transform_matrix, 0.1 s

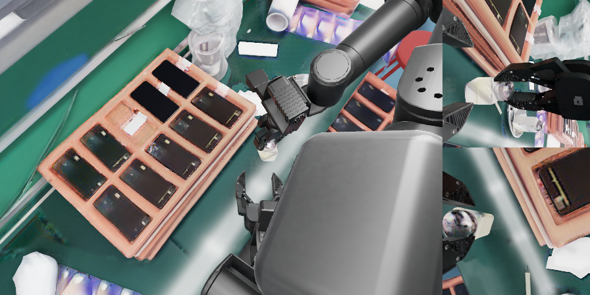R 189 -258 138, 1 -1 -100, -53 -85 1, 41. L 169 -155 140, 42 -82 -39, -89 -45 -2, 77. Camera 163 56 844, 18 -30 -94, -86 -52 0
right matrix: 0.846 -0.532 0.009 0.189 -0.532 -0.846 -0.013 -0.258 0.014 0.006 -1.000 0.138; gripper: 0.041
left matrix: 0.157 -0.893 0.423 0.169 -0.355 -0.450 -0.819 -0.155 0.922 -0.021 -0.387 0.140; gripper: 0.077

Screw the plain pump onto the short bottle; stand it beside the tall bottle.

right matrix: 0.971 -0.236 0.033 0.191 -0.235 -0.972 -0.027 -0.336 0.038 0.019 -0.999 0.141; gripper: 0.028
left matrix: 0.160 -0.894 0.419 0.164 -0.370 -0.448 -0.814 -0.145 0.915 -0.025 -0.402 0.149
